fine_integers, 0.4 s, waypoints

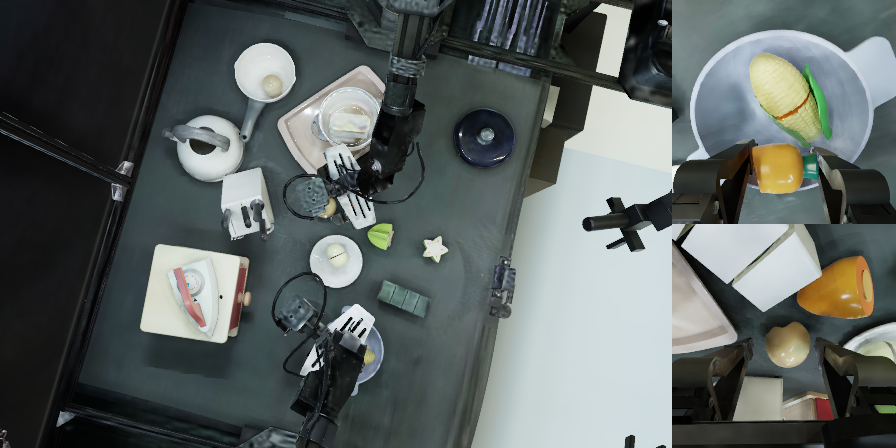R 44 -57 23, 41 27 -87, -57 82 -2, 58. L -36 187 43, 9 -4 -100, 42 91 0, 47. Camera -11 87 1082, 3 -10 -99, -97 -25 0
4366,-5744,2343,-7994,25218,1870,5772,-3573,18695,4288,6564,29750,-318,4728

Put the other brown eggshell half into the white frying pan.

4816,-5154,1794,-8004,25144,1974,0,-3605,18672,3717,6575,29753,-347,6228
